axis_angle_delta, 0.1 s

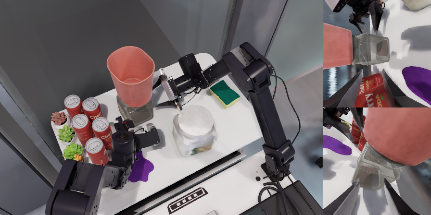R 431 -80 66, 13 95 -29, 88 2 47, 51. L 346 51 101, 78 -42 -46, -50 1 -86, 48. Camera -153 191 1035, 47 -25 -85, -47 -88 0

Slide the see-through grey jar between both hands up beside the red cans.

right position: 0.5 0.8 -0.5; rotation: -0.52 0.23 -0.82 1.8; gripper: 5.1
left position: -1.5 0.7 0.3; rotation: 0.57 0.71 0.41 1.2; gripper: 4.8
